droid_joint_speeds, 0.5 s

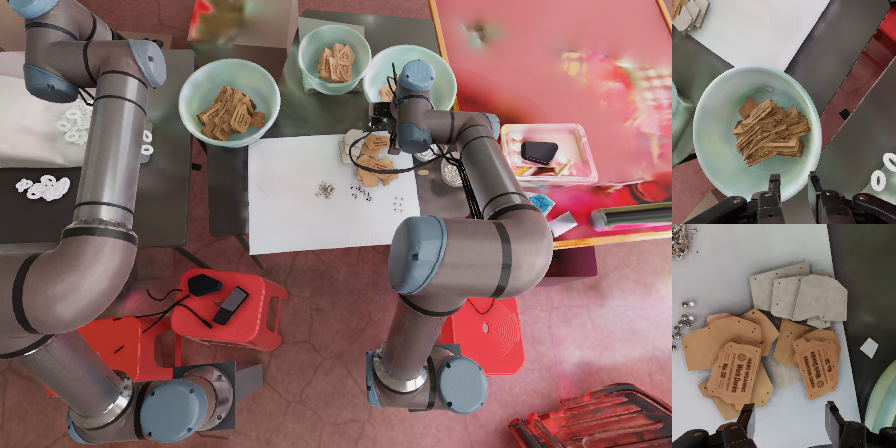R joints 82 -62 91 -121 -89 92, 664 -256 101, 3 0 -100, 99 -15 3, 60. L joints 89 -61 63 -104 -104 -38, 751 356 311, 20 -25 -95, -55 77 -32, 25. Camera 108 -6 1108, 29 -6 -95, -8 -100 4

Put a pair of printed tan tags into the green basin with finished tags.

[0.00, -0.04, 0.17, -0.12, 0.02, 0.14, 0.32, 0.00, 0.00, 0.00, 0.00, 0.00, 0.00, 0.72]
